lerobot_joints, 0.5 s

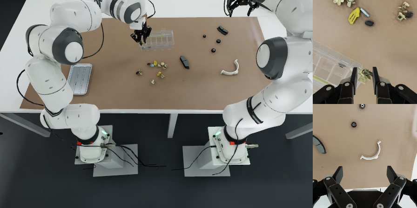R joints -1 -5 1 -99 -3 91 4, 520 -410 337, -6 -6 -100, -3 -100 6, 87. L joints 0 15 -35 -105 9 118 110, 543 112 135, -1 -2 -100, -56 83 -1, 28. Camera -302 3 987, 43 2 -90, 1 -100 -2
{"right_j1.pos": -0.9, "right_j2.pos": -5.2, "right_j3.pos": 0.8, "right_j4.pos": -98.8, "right_j5.pos": -3.0, "right_j6.pos": 90.6, "right_j7.pos": 3.7, "right_grip.pos": 99, "left_j1.pos": 0.0, "left_j2.pos": 15.2, "left_j3.pos": -35.2, "left_j4.pos": -105.2, "left_j5.pos": 9.3, "left_j6.pos": 118.5, "left_j7.pos": 110.3, "left_grip.pos": 32}

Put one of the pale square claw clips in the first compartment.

{"right_j1.pos": -0.9, "right_j2.pos": -5.2, "right_j3.pos": 0.8, "right_j4.pos": -98.8, "right_j5.pos": -3.0, "right_j6.pos": 90.6, "right_j7.pos": 3.7, "right_grip.pos": 100, "left_j1.pos": -0.8, "left_j2.pos": 28.6, "left_j3.pos": -34.9, "left_j4.pos": -90.5, "left_j5.pos": 18.5, "left_j6.pos": 114.5, "left_j7.pos": 135.2, "left_grip.pos": 0}
